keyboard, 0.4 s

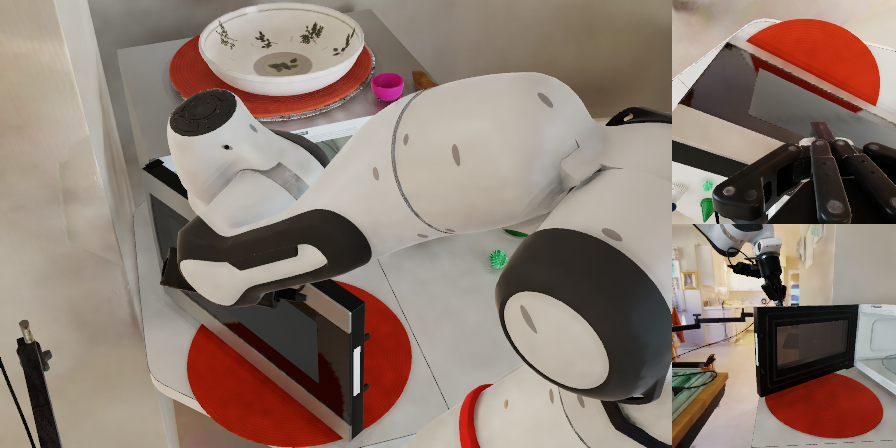R -105 740 764, 9 96 26, -96 2 29, 2. Camera 1028, -1 63 77, 100 1 0

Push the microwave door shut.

> d1 f7
